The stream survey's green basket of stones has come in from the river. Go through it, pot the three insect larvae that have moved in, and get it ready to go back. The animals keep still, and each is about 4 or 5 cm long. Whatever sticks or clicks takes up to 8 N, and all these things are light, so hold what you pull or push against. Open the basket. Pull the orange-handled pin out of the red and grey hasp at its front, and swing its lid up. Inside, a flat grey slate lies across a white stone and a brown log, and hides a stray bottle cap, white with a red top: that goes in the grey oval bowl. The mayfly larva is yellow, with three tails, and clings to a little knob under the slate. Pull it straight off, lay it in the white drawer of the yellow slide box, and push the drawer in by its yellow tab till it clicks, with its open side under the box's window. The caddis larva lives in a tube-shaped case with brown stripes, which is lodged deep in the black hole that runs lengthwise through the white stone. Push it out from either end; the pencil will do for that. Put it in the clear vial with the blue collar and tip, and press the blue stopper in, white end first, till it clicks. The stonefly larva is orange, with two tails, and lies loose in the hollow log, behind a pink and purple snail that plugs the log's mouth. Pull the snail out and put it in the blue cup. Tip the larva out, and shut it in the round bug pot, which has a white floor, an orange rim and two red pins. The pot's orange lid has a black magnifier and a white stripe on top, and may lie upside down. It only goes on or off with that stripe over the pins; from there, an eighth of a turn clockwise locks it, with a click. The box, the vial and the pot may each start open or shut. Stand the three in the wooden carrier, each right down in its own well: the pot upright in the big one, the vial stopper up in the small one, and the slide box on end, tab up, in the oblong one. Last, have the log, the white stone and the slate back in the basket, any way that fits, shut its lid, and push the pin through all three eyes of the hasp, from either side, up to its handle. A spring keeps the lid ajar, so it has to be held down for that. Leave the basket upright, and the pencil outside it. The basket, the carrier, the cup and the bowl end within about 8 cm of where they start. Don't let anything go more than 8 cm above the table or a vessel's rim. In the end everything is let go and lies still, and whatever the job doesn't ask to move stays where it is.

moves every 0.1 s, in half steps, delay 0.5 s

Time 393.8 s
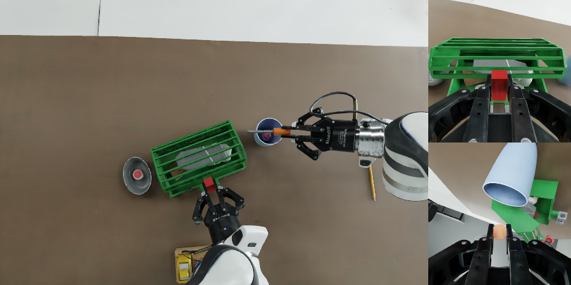C580 R550678285416552517502535406019e598585170 L502686253474558577594498534023e424587163

R464512447530476515490 L500538500500496504490
R466524455533474516490 L499522505500496504490
R471542466531476517490 L500510507503496505490
R475560478528480516490 L499504510503496505490
R478564490523484514490 L499504510503496505490
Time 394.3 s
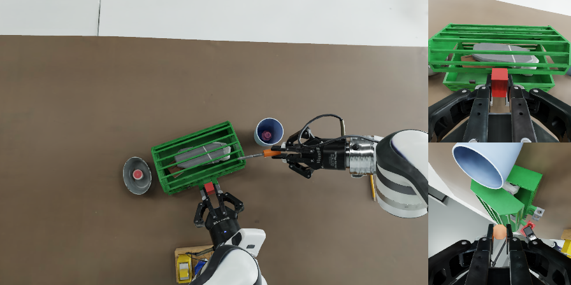C580 R543680271413548509518549415019e598583165 L502695250473558576594498535023e426589166

R478562499517488513490 L499504510502496503519
R480550505513492513490 L499504510502496503519
R480538510510496513490 L499504510502496503519
R482524513509498511490 L499504510502496503514
R482508517509498511490 L501504509
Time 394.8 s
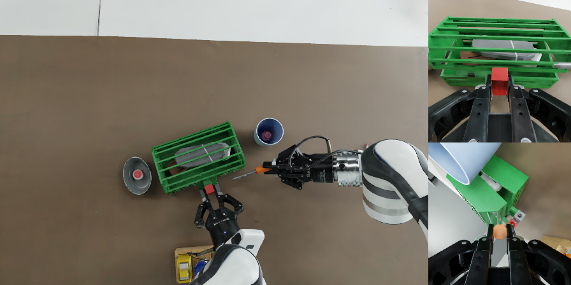C580 R539691262411545504528561426019e598585167 L502698249473559576594498535023e428590167

R483500519509500511490 L502502508
R483498522509500511490 L508502505
R483498522509500511490 L510498506
R483500522511500510490 L512496504
R484500524511500510490 L510496506
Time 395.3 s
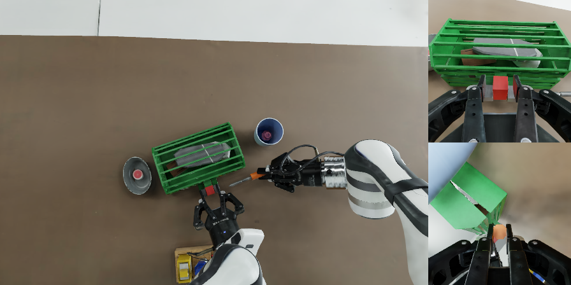C580 R538704259410544501530563429019e596589176 L502698249472558576593499536042e428590167

R482500525510500508490 L509498504
R483498526510500508490 L509498504
R485494525510500508490 L509498504
R486488527510502508490 L509498504
R486484527510502508490 L509498504
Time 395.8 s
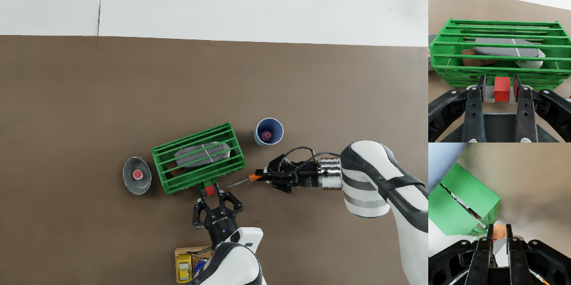C580 R537708259410543501530564429019e596590178 L501699249471558576593499536042e428590168

R488482526510502508490 L509498504
R488482526510500508490 L509498504
R488482526510500508490 L508500502
R488482526510500508490 L504500502
R488482526510500508490
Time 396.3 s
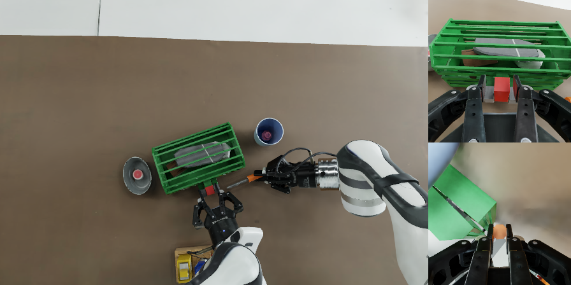C580 R537710258410543500530564429019e596591180 L501699250471558576593499536042e428590168

R487484524510500508490
R489486521507502508490
R495490515504502507490
R499492510503500505490
R502492508
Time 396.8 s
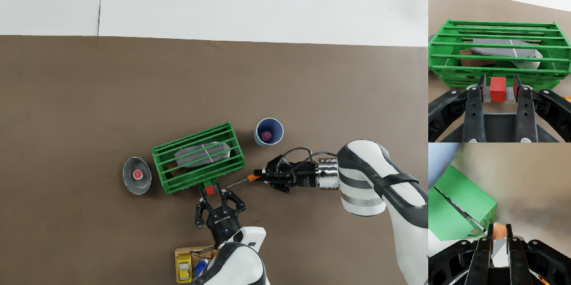C580 R537710259409543501530564429019e595591180 L503699250470557576593499537042e429591168

R502490508
R501490506
R500492504
R500492504
R500492504
